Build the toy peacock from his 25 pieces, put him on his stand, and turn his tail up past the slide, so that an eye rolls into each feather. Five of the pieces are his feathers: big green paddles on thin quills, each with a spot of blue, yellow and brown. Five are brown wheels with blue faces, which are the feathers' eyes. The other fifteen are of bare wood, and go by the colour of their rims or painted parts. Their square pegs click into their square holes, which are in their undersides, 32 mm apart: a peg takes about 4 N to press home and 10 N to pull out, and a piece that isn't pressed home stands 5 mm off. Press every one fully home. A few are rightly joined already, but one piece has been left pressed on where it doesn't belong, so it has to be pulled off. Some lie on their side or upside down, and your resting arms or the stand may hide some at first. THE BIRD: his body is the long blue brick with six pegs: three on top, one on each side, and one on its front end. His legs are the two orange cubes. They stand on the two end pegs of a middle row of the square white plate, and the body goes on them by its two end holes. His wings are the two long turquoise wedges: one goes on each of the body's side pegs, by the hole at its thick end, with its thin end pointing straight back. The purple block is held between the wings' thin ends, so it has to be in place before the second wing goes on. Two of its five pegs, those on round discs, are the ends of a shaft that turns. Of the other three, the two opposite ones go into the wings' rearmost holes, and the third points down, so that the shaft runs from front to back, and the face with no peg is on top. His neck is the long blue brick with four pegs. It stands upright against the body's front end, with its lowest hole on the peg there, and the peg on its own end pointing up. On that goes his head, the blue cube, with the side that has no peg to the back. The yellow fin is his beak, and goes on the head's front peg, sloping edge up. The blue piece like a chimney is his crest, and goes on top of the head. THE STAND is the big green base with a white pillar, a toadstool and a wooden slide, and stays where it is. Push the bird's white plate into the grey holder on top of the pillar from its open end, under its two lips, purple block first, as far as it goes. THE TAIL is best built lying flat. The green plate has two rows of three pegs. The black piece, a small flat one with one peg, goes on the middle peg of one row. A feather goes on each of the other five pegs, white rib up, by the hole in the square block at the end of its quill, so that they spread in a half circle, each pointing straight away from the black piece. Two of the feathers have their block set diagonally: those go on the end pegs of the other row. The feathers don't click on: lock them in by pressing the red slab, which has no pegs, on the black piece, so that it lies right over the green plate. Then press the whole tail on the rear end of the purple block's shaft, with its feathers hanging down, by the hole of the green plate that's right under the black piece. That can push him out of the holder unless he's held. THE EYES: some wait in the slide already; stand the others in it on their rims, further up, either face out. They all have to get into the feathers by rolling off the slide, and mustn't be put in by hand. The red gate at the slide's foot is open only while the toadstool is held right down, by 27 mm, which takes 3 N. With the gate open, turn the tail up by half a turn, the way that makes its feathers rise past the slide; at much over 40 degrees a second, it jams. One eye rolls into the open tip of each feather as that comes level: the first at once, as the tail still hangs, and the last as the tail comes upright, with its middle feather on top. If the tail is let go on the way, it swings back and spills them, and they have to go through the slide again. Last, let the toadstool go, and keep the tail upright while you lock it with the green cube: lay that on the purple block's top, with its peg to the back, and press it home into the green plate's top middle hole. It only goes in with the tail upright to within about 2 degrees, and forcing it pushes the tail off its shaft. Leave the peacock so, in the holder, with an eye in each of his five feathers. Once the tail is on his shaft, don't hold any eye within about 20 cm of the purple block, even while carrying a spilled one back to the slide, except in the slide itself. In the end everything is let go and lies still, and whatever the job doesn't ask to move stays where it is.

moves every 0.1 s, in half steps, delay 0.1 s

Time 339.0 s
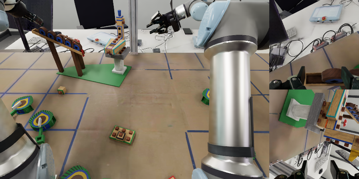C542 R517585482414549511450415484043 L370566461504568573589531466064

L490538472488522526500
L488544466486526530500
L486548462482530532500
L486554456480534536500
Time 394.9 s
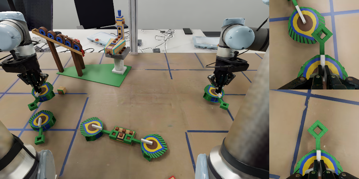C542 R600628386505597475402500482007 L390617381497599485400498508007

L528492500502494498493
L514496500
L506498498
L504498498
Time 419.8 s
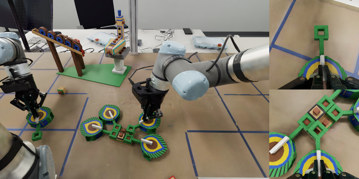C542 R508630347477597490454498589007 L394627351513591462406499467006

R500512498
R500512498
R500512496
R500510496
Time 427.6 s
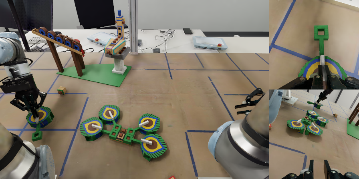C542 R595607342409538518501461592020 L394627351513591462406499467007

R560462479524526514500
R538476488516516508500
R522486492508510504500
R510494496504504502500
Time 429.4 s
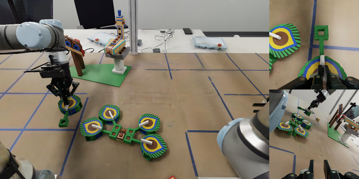C542 R603602340410530531514452586020 L435619364501592461400501502007

L722468488502546496493
L720470470500544498493
L712472460500542498493
L674478460500536498493
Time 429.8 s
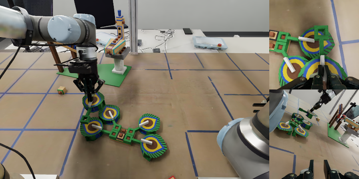C542 R603602340410530531514452586020 L457616363495592462402502518007

L620484469500524498493
L572492479500514498494
L538496488500508500493
L518498494
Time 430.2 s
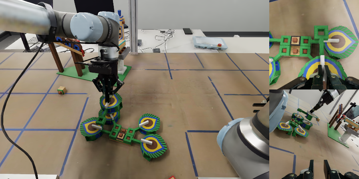C542 R603602340410530531514452586020 L471614359492592462404503528007

L510500496
L504500498
hold
hold
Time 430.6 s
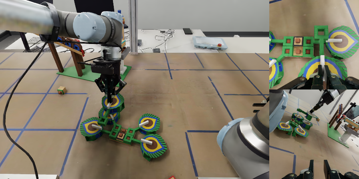C542 R603602340410530531514452586020 L472614359492592462404503529007

L538516508498500502494
L612550517498504508493
L652570516496504510493
L636562512498504508493
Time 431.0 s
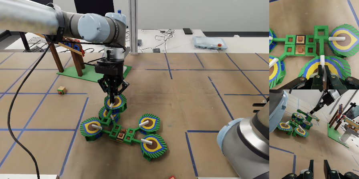C542 R603602340410530531514452586020 L479617360489592462404501529007

L598548507498504506493
L556528503
L528514502
L512506502
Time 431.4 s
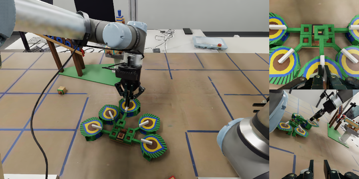C542 R603602340410530531514452586020 L491622361486591461405499531007

L506502500
hold
hold
hold
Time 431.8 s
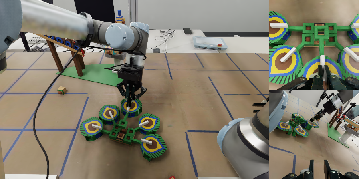C542 R603602340410530531514452586020 L492623361486591461405499531007

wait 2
L500504500
L502508500
L504512502502502500493
L506512502
L504514502
L504514500
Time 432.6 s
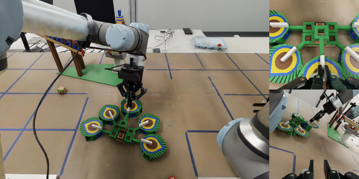C542 R603602340410530531514452586020 L492624361486591462405499531007

L502514500
L502514500
L500514500
L500512500
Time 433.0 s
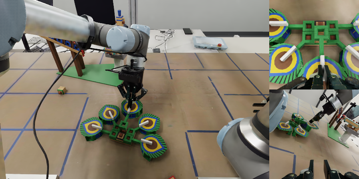C542 R603602340410530531514452586020 L493625361486592462405499532007

L500512500
L500510500
L500510500
L500510500
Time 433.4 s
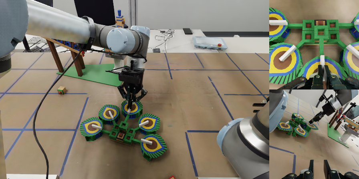C542 R603602340410530531514452586020 L493626361486592462405499532007

L500510500
L500510500
L500512500
L500512500
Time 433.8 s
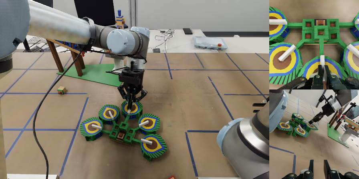C542 R603602340410530531514452586020 L493627361486592462405499532007

L500512500
L500510500
L500508500
L500506500
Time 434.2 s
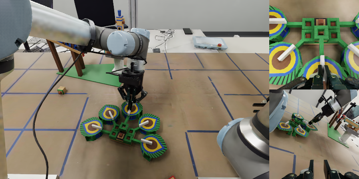C542 R603602340410530531514452586020 L493628361486592462405499532007

L500504500
hold
hold
hold
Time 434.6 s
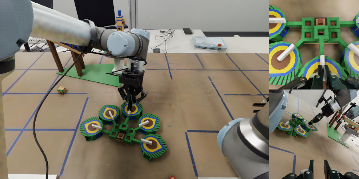C542 R603602340410530531514452586020 L493629361486591462405499532007

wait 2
L500502500
L500506500
L498510500
L498512500
L500510500
L500510500
L500510500
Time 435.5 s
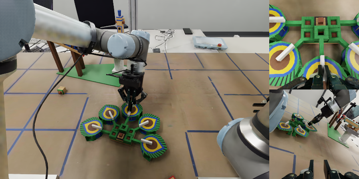C542 R603602340410530531514452586020 L493630361486591462405499532007

L500510500
L500508500
L500508500
L500508500
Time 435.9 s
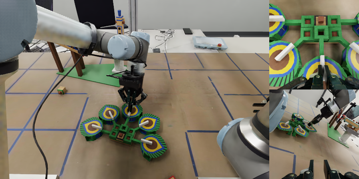C542 R603602340410530531514452586020 L493631361486591462405499532007

L500508500
L500508500
L500508500
L500508500
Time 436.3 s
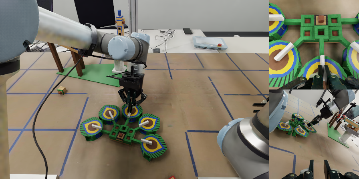C542 R603602340410530531514452586020 L493632361486591462405499532007

L500508500
L500508500
L500508502
L500506502
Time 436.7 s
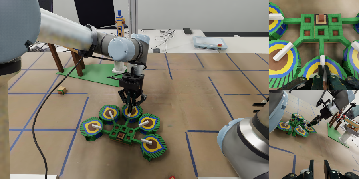C542 R603602340410530531514452586020 L493633361486591462405499532007

L500504500
L500502500
hold
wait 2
L498500500500500500514
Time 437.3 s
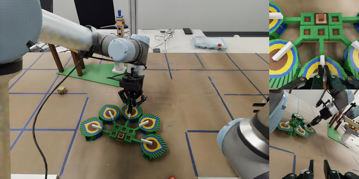C542 R603602340410530531514452586020 L493634361486592462405499532006

L498500500500500500514
L500500500500500500514
L500498500500500500514
L500498500500500500511
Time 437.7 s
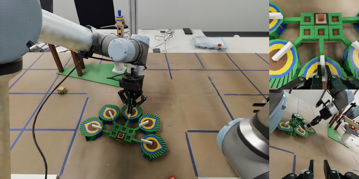C542 R603602340410530531514452586020 L493634361486591462405499532021

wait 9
L502492504
L502482508
L504474512
L504468514
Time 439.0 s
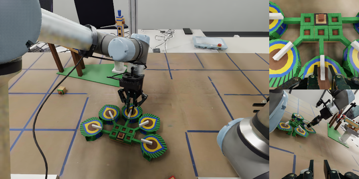C542 R603602340410530531514452586020 L493632361486591462405499532020

L504474512
L502482508
L500490504
L500496502
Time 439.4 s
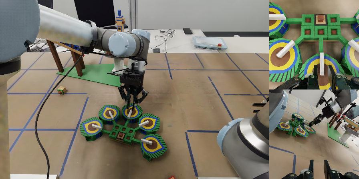C542 R603602340410530531514452586020 L493629363486591462405499532020

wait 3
L518496480504506498500
L557488429512520494500
L604476359522540488500
L636466294530558484500
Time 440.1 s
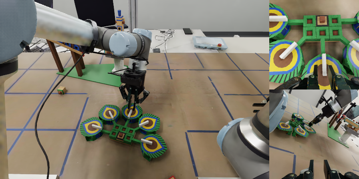C542 R603602340410530531514452586020 L497628359486593465407499536020

L614470321526550486500
L608470307526552484500
L582474335520542486500
L557482377514530488500
